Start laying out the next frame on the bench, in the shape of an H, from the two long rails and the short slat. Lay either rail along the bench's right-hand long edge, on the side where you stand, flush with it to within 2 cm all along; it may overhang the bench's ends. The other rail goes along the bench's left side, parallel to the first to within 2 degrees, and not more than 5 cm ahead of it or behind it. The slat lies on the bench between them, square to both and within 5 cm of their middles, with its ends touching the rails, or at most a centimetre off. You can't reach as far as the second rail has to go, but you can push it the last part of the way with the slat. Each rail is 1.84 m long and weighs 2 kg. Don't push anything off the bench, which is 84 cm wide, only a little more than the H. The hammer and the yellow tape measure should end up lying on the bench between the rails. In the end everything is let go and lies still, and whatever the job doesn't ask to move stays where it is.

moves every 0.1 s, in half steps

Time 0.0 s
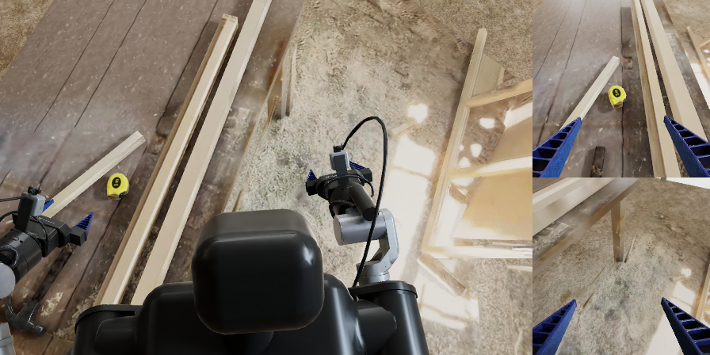C567 R540788382483556581598498521104e558755262 L383759345527557578595500467104e389731233

L504506502e501502503
L515520510496500495500e501508512
L534538522488500492500e500516527
L552554531485500490500e500522540
L569566537483500489500e502526548
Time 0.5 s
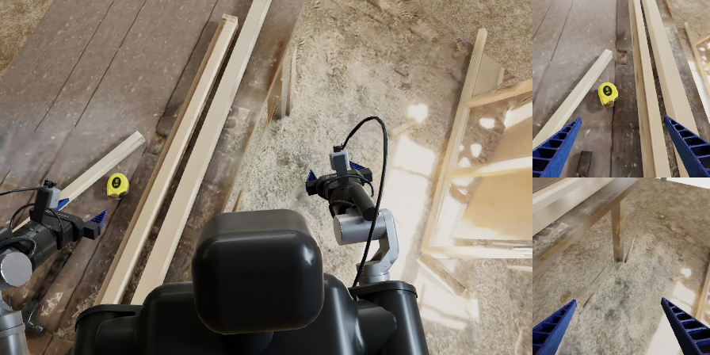C567 R540788382483556581598498521104e558755262 L390768350529562573595492469104e389734239

L584576543480502490500e506530559
L598576546478504491500e507530569
L604574547478504495500e508528576
L607568546479504501500e512524578
L609562542482504504500e514520579
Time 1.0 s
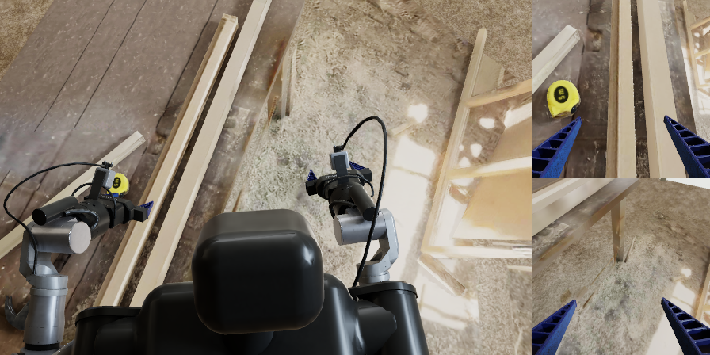C567 R540788382483556581598498521104e558755262 L414787361531574559594484471104e391741256

L603552539485504508500e515514580
L595544535489504512500e517510576
L584532534493504514500e517504572
L574524531496504516500e517502567
L559514530501502516500e516498557
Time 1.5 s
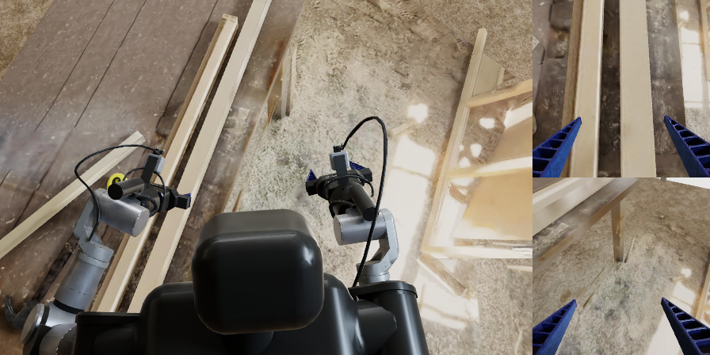C567 R540788382483556581598498521104e558755262 L434796370522581554595493471104e395742274

L549510523503502513500e515498546
L535506516502502510500e510498532
L521504508502502505500e508498520
L509500505e503500508
hold
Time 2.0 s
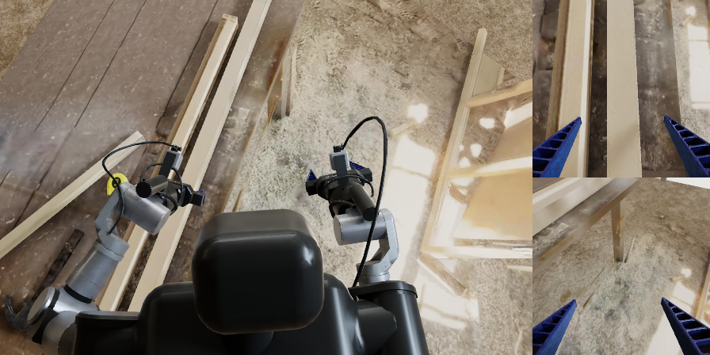C567 R540788382483556581598498521104e558755262 L440797373518582555595499470104e397742280

hold
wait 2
L500504500496500503495
L501508498492500503495
L501514498485500503482
L500522496478500507485
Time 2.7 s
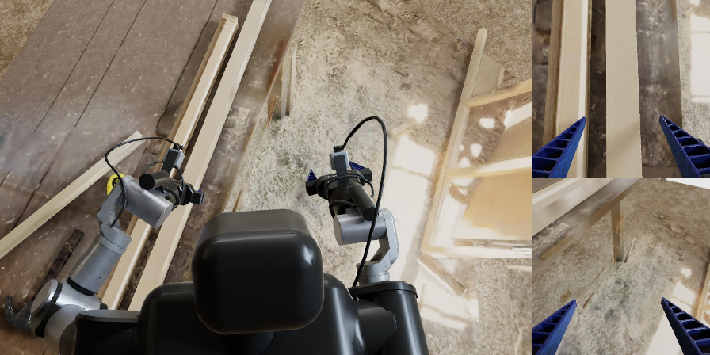C567 R540788382483556581598498521104e558755262 L440800373515586548595500470089e399741285

L500526496473500509474
L500530496469500509481
L499528497473500509490
L499526497476500508500
L500530496484500505500
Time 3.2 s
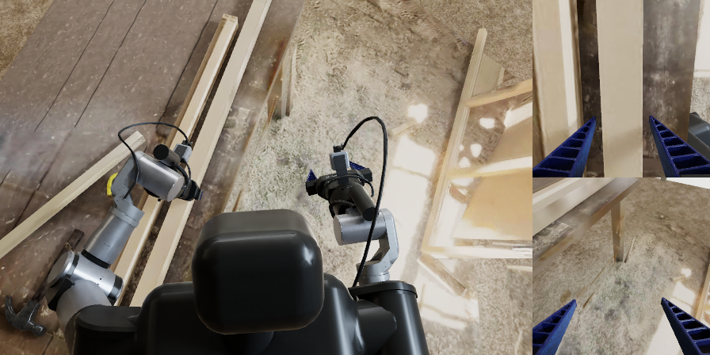C567 R540788382483556581598498521104e558755262 L440806371509596527595499470067e405738297

L498530499492500503500
L499530497
L500524500
L500514500500500500460
L498506499500500500460
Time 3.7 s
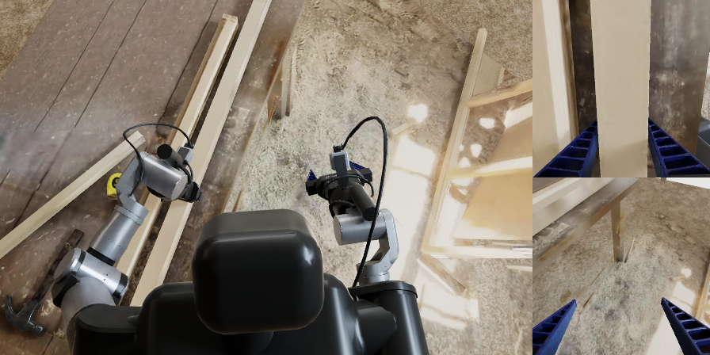C567 R540788382483556581598498521104e558755262 L440812371508597524595499470054e408739299

L501502498500500500460
L500502500500500500460
L500502500500500500460
L500502500500500500460
L501498498
L501494498
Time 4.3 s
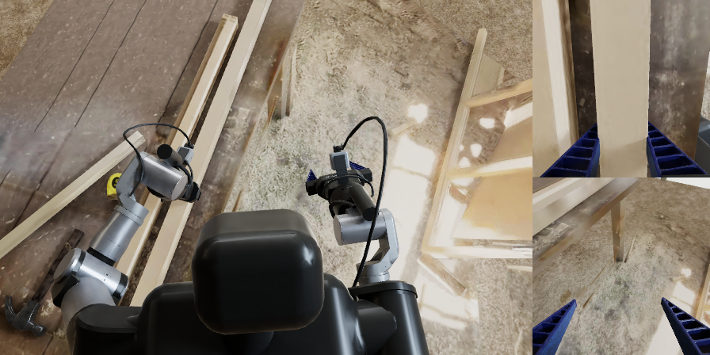C567 R540788382483556581598498521104e558755262 L440812371508597524595499470045e408739299

L501482498
L500474500
L501470503
L503466504
L509472491505500498490
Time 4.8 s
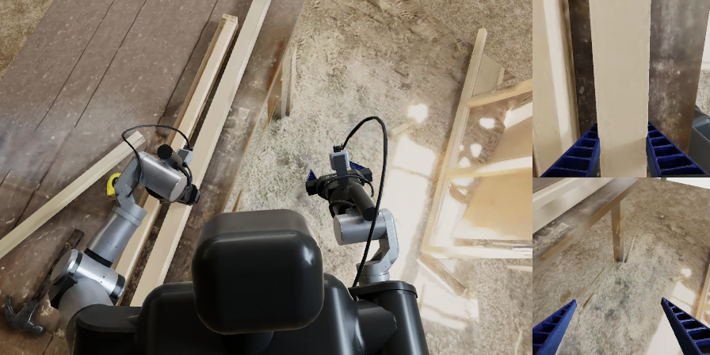C567 R540788382483556581598498521104e558755262 L440809367507597522596500471045e406739297

L513476484505502498490
L514482473505502498490
L513484471505504498490
L515486467505502498490
L514486469505502498490
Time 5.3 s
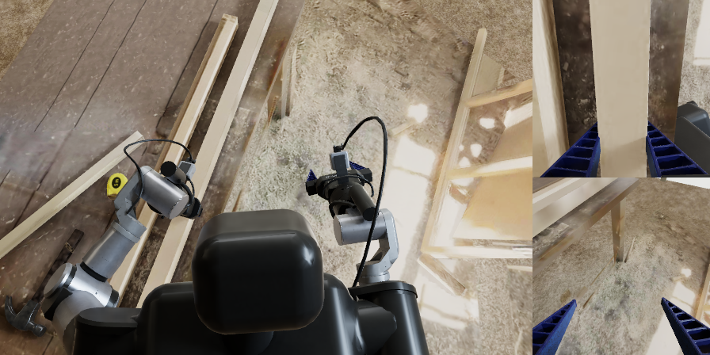C567 R540788382483556581598498521104e558755262 L442808357508597522595499470045e403741290

L514486469
L512486468
L515486467
L515488467504504500490
L515488467504504500490e480496481
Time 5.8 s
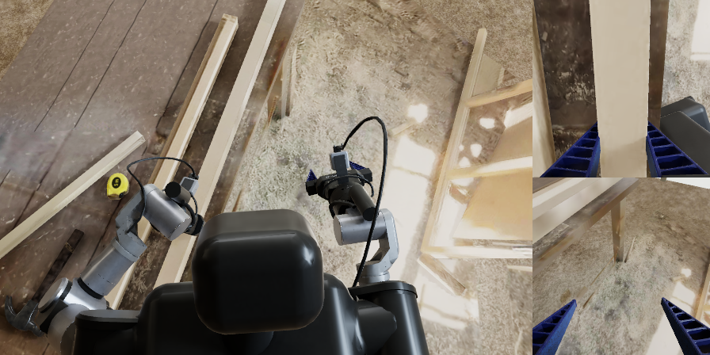C567 R540788382483556581598498521104e558755262 L445808346508597522595500469045e400743283

L515488467505504498490e480494481
L517488466
L516486468
L513486484
L509488487
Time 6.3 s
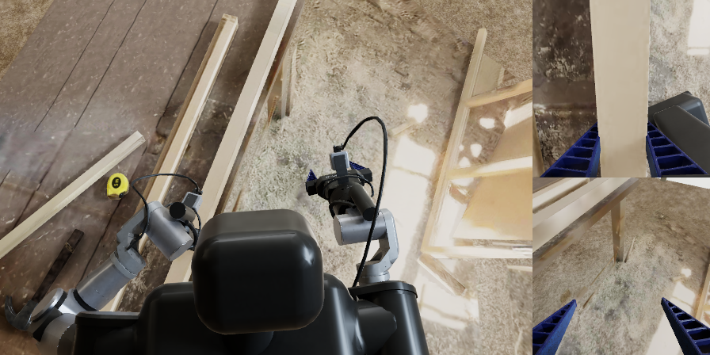C567 R540788382483556581598498521104e558755262 L447808337508597522595499468045e397743278

L507490486e487492495
L510490485e486490497
L508494493
L510498498
L509496505
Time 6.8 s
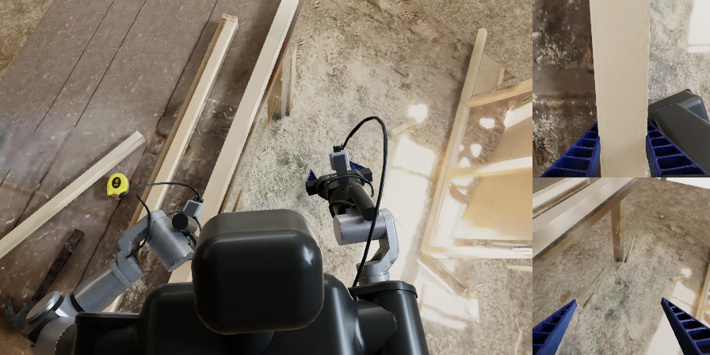C567 R540788382483556581598498521104e558755262 L448809332508597522595500468045e396742276

L507496508
L506498510
L506498510
L506498510e495494509
L506500510e495494509
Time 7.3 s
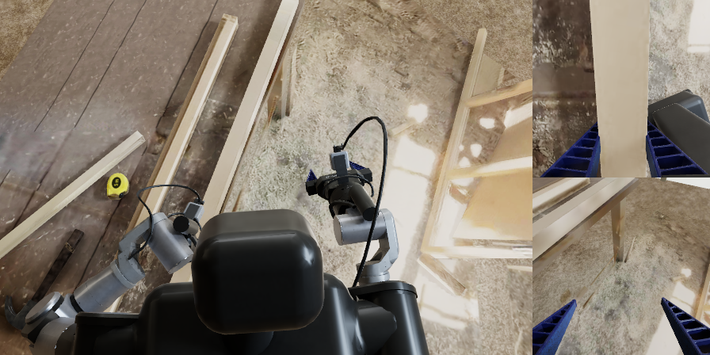C567 R540788382483556581598498521104e558755262 L448811331508597523595499468045e395742275

L504496513
L504496513
L504498513
L503498513504502500528
L503498513504502500528
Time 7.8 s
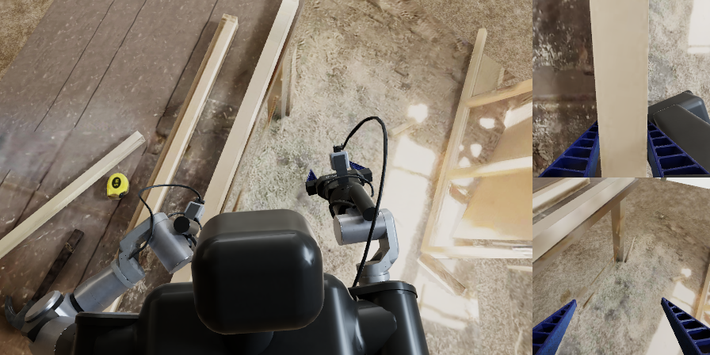C567 R540788382483556581598498521104e558755262 L448811333508597524595500468058e395742276

L503498508503502499524
L502500501498500499506
hold
hold
hold
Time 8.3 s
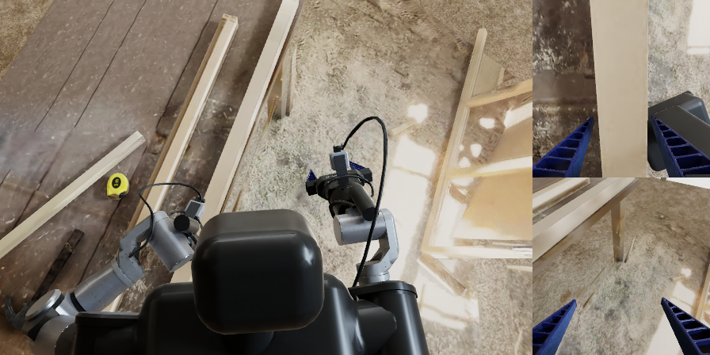C567 R540788382483556581598498521104e558755262 L449811333509597524595499467072e395742276

hold
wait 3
L500500500500500500460
L500500500500500500460
L500500500500500500460
L500500500502500501460
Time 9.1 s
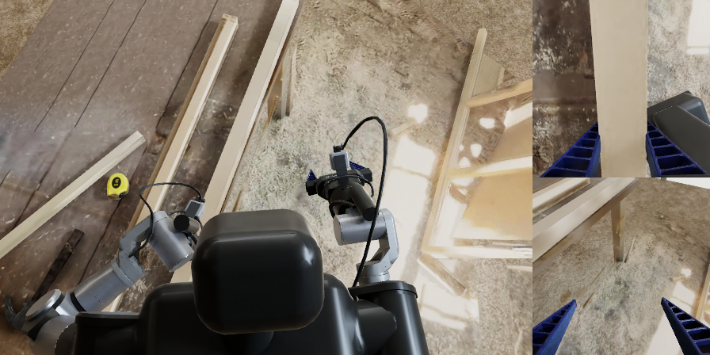C567 R540788382483556581598498521104e558755262 L449811333509597524595499468045e395742276

L500500500502500501460
L498500499500502500460
L498496499
L500490500
L500482500
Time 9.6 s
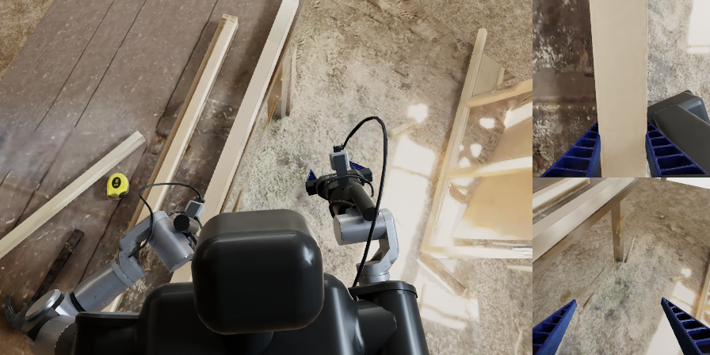C567 R540788382483556581598498521104e558755262 L448811332508597523595499468045e395742276

L501472503
L503470511
L505472516506502496490
L505480516506502496490
L506484514505502498490
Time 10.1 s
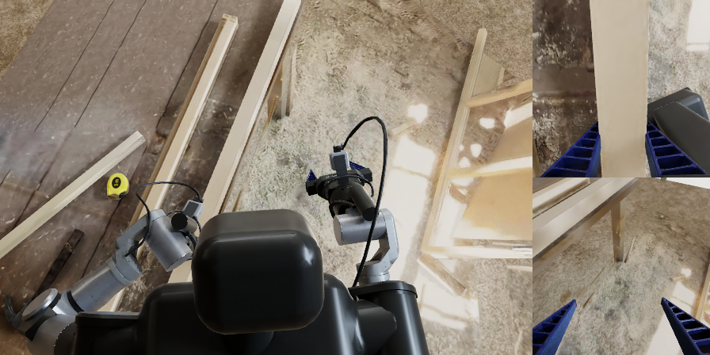C567 R540788382483556581598498521104e558755262 L448808332508597522594499467045e394741277

L507488513
L505488512
L508488511
L508488511
L508488511
L508488511
L508490511
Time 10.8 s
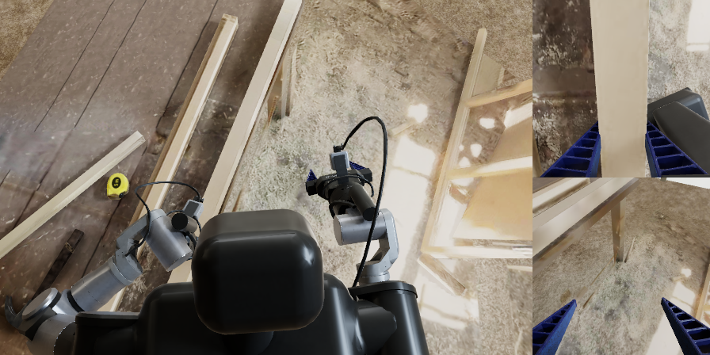C567 R540788382483556581598498521104e558755262 L448807332509597522594499467045e394741277

L506496510
L503502508
L503506504
L500508500
L500510500
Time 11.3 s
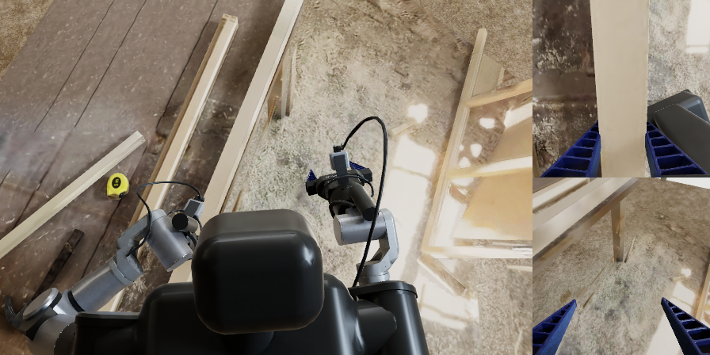C567 R540788382483556581598498521104e558755262 L448808333509597523594499466045e394741277

L502510501
L503508504
L504506502e495496504
L503504504e495494504
L500502504502500501528
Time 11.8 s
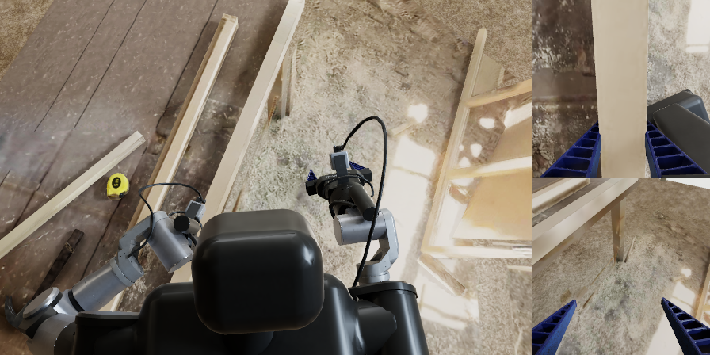C567 R540788382483556581598498521104e558755262 L449810333509597523594499466047e394741277

L497500505502500501528
L499500502500500500524
L496506491497500501505
L496508491
L495508493
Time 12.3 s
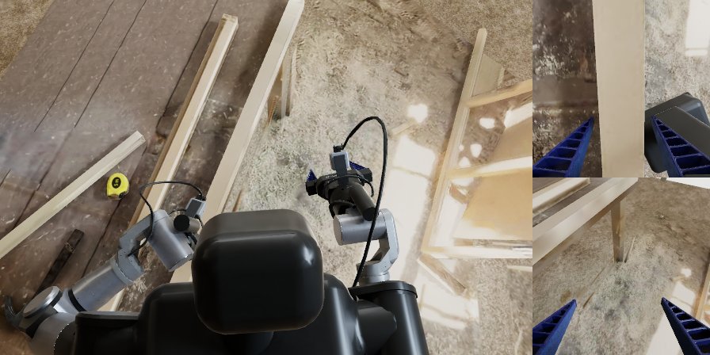C567 R540788382483556581598498521104e558755262 L450809334510596525594499466072e394741278

L493510492
L494510490
L494508490
L494508490
L494510490
L494510490
L494510490
L494510490
L494510490
L495506493
L496504495
L496502498
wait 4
L498488499
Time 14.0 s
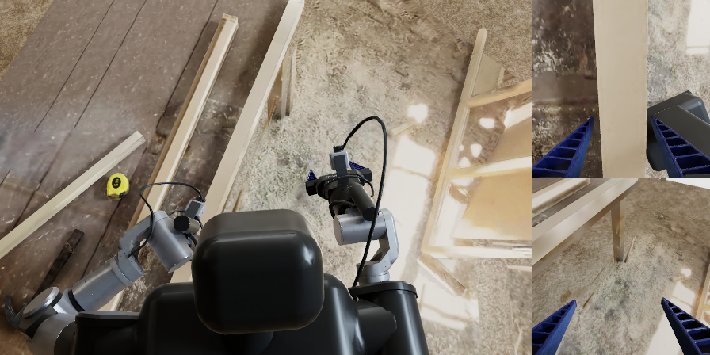C567 R540788382483556581598498521104e558755262 L449810333509597524594499466072e394741277

L498476499
L491448504
L481428506499502502500
L452422516499504506495
L428426522500506509495e446432526
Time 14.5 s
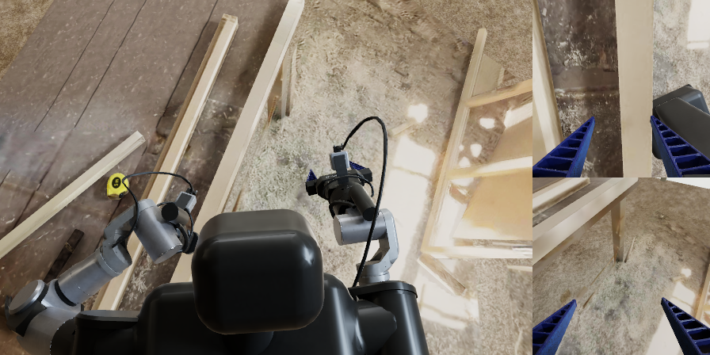C567 R540788382483556581598498521104e558755262 L442796333507598521593501464069e389734281

L411432524499508511491e438416520
L410432526499510511494
L409434525497508510493
L405436523496506512500
L412440522497506510500e462414499
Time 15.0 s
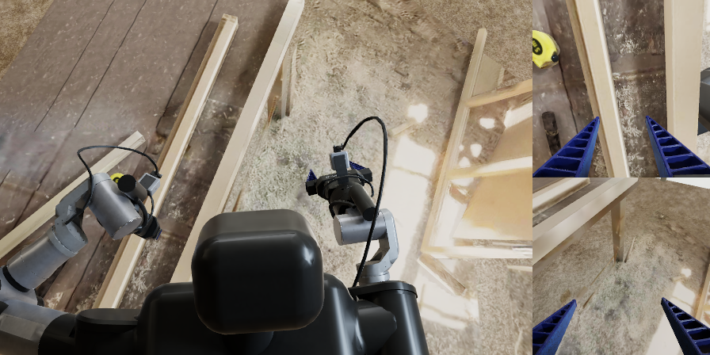C567 R540788382483556581598498521104e558755262 L418779338500599517589508456059e376715283

L422446521497506510500e467414499
L443462516498504508500
L467478508
L487490504
L495496502
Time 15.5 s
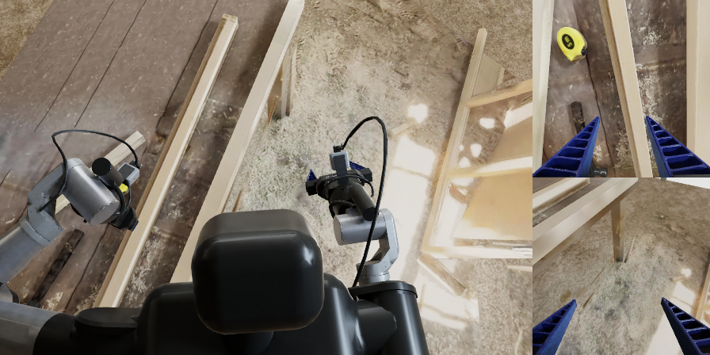C567 R540788382483556581598498521104e558755262 L408772341496599516588511453059e372704282

hold
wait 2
L498502504e501502503
L492508512500502500500e503502504
L479518523e504504506
L468528533497504501500e505506512
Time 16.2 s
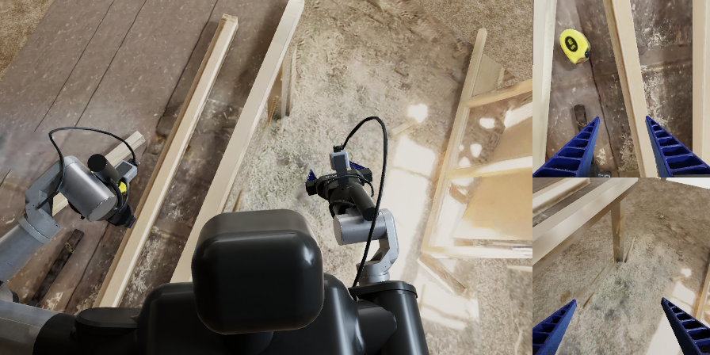C567 R540788382483556581598498521104e558755262 L405775344496599516587511452059e372704283

L456536538497504501500e508508515
L442544542496504503500e508508515
L428550544495504504500e509510518
L416552542496506507500e511510519
L401554535495506509500e511510519
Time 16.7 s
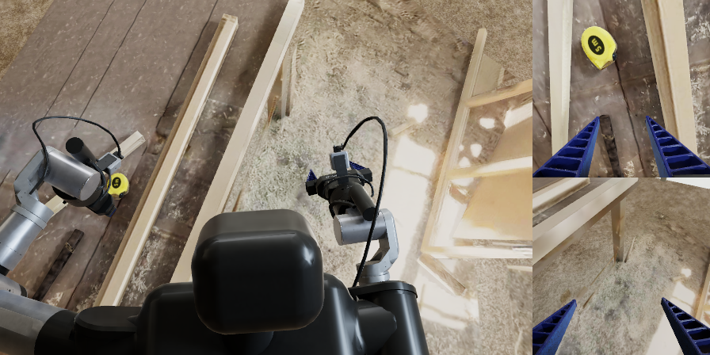C567 R540788382483556581598498521104e558755262 L387786355493599513583513445059e375706287

L392554528496506512500e511508519
L382550520495508513500e511508519
L378546510495510515500e512508520
L377538503495508518500e511508517
L382530494494508520500e511506517
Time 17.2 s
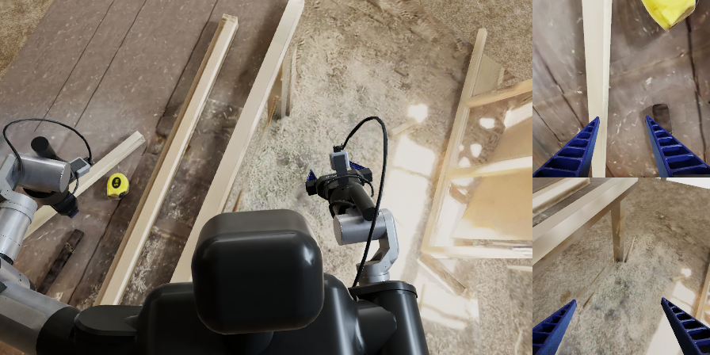C567 R540788382483556581598498521104e558755262 L357797358481598511575521437059e377708291

L390522487493508519500e511504517
L403514484492506516500e510504516
L421508484493506514500e509504513
L441504488496504512500e505504507
L466502492496502507500e503502504
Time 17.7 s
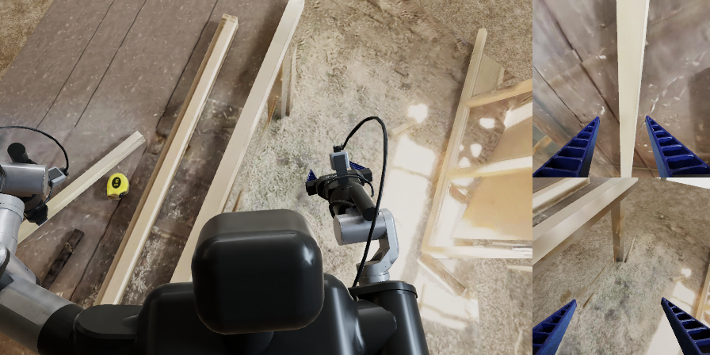C567 R540788382483556581598498521104e558755262 L337800355470595507568527432059e379709294

L488502496e503502504
hold
hold
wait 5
L502508501
L502516501
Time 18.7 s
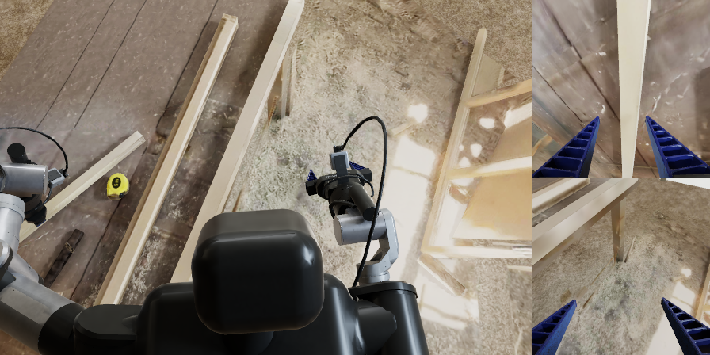C567 R540788382483556581598498521104e558755262 L336801355469595506568527431059e380710295

L501532498
L500542496
L501542494500500500490
L498534495500500500490
L496526495500500500493
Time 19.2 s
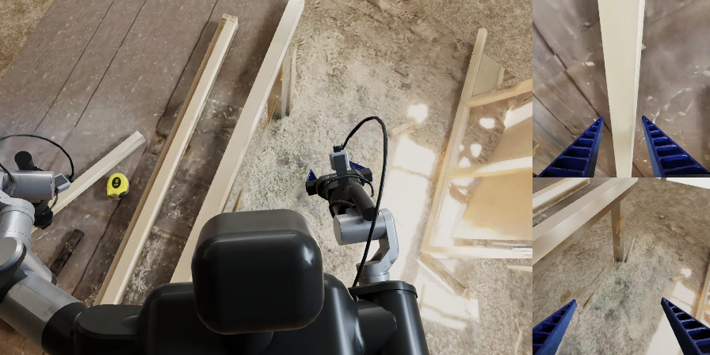C567 R540788382483556581598498521104e558755262 L336809354469595507567527431050e383714297

L497522496
L498512499500500500460
L500504500500500500460
L500500500500500500467
L501500498500500500469
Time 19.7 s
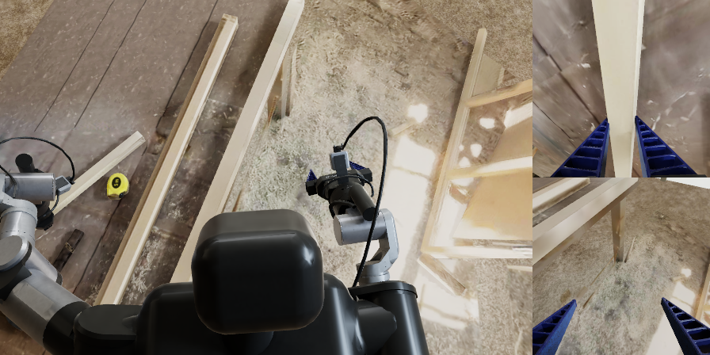C567 R540788382483556581598498521104e558755262 L336812354469595507567527431032e385716298

L501500498500500500469
L500502500500500500469
L500492500
L500482500
L500456500
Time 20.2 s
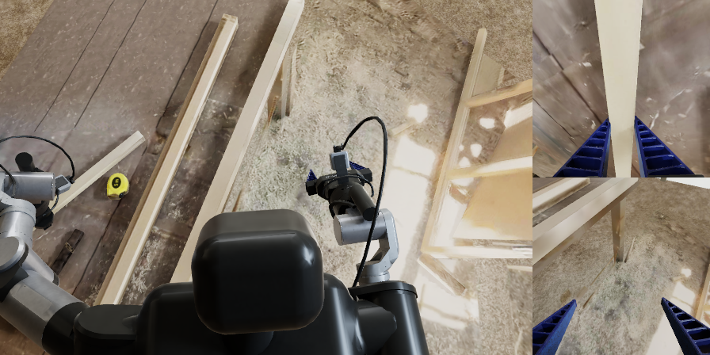C567 R540788382483556581598498521104e558755262 L336809354469595506568526431029e383714297

L497436501500500500472
L496426503502500501472
L502430505502500501472
L500448504
L500466504
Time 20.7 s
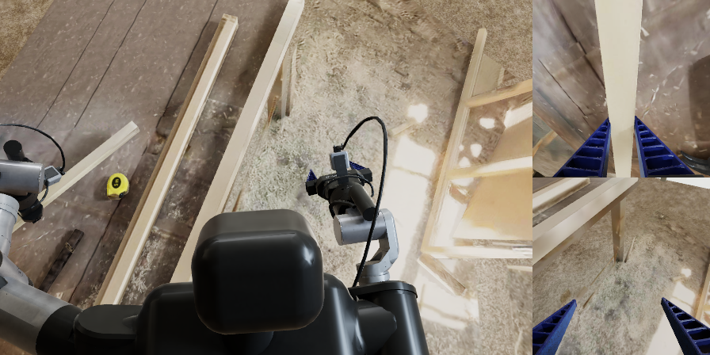C567 R540788382483556581598498521104e558755262 L336795354469595506568527431029e377706292

L501482503
L498490504
L499494502
L497494501
L497496501
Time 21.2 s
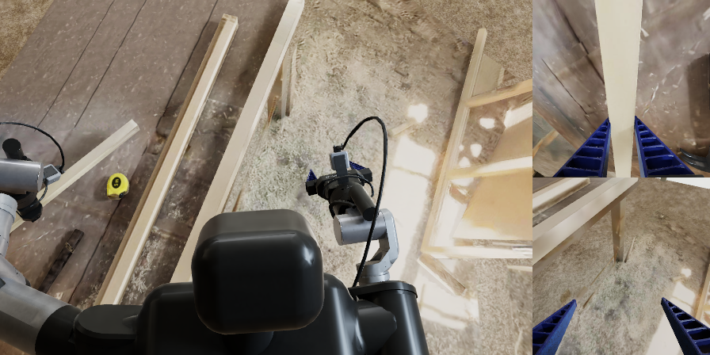C567 R540788382483556581598498521104e558755262 L336793354469595506567527431029e377705292

L497496501
L497496501
L497496501
L497496501
L497496501
L497498501
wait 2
L513498502
L526498502499496497490
L550500503497494496490
L569502506497492496490
L572504508497496496490
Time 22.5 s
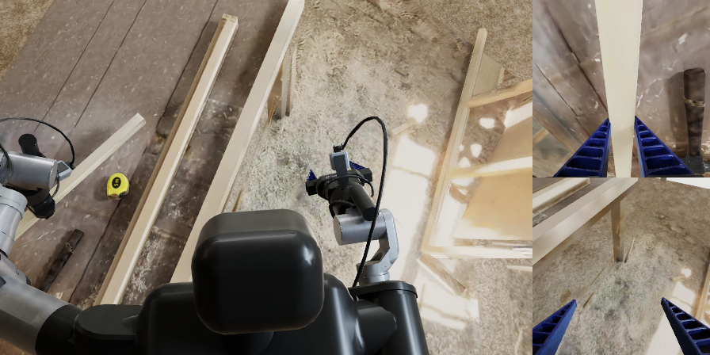C567 R540788382483556581598498521104e558755262 L346793354471596504572525435029e377705293

L569502506497496496490
L572500505497494496490
L578502506498494495490
L554502505497496496490
L554502505497496496490
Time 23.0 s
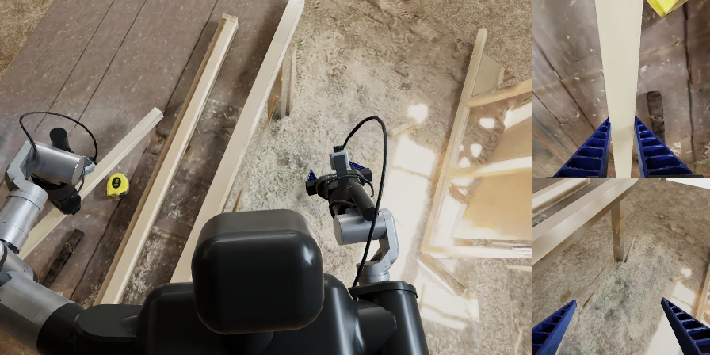C567 R540788382483556581598498521104e558755262 L362793355474597500577521440029e379706296

L565500504497492496490
L578502506497492496490
L554502505
L552500504497496496490
L563500503496492495490
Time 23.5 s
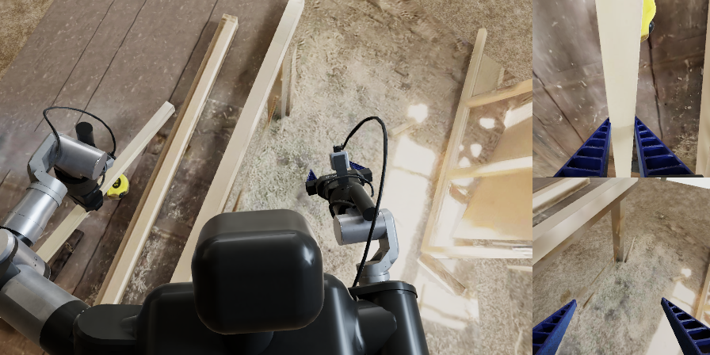C567 R540788382483556581598498521104e558755262 L377793356477597496582517446029e383708300

L580502507496494494490
L555502503499496497490
L553500502499496497490
L566500502497492496490
L580502505496492494490
